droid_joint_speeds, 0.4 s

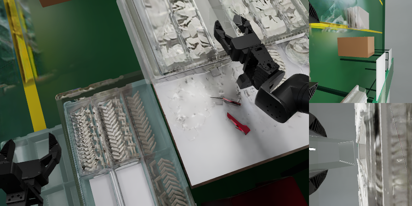R joints 59 -117 -24 -98 76 34 23, 651 -411 180, 98 0 -18, 0 100 0, 56. L joints 2 7 9 -157 15 77 -3, 474 223 187, 95 -15 -28, -15 -99 2, 94. Camera 136 -1 969, 38 -13 -92, -32 -95 0

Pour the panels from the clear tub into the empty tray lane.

[-0.01, 0.01, 0.00, -0.01, 0.00, 0.00, 0.00, 0.58, 0.00, 0.00, 0.00, 0.00, 0.00, 0.00, 0.00, 0.00]
